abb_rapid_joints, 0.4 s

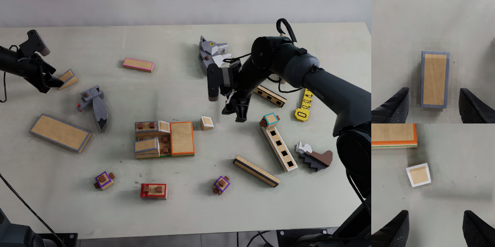R joints 19 111 -78 14 55 -79, 364 -127 110, 8 24 -97, 100 0 9, 51. L joints 20 135 -100 -33 58 93, 487 367 49, 28 -41 -87, -83 -56 0, 51. Camera 4 0 717, 44 -3 -90, -2 -100 2
T_ROB_R: MoveAbsJ [19.4,110.5,-78.4,14.3,55.4,-78.6], vmax, fine, tool0;
T_ROB_R: g_MoveTo 51.5;
T_ROB_L: MoveAbsJ [20.1,135.4,-100.1,-33.4,58.3,92.9], vmax, fine, tool0;
T_ROB_L: g_MoveTo 50.5;

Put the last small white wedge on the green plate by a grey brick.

T_ROB_R: MoveAbsJ [21.5,117.3,-81.4,17.2,58.0,-90.1], vmax, fine, tool0;
T_ROB_R: g_MoveTo 53.5;
T_ROB_L: MoveAbsJ [19.9,135.7,-99.4,-34.3,56.9,93.4], vmax, fine, tool0;
T_ROB_L: g_MoveTo 51.8;
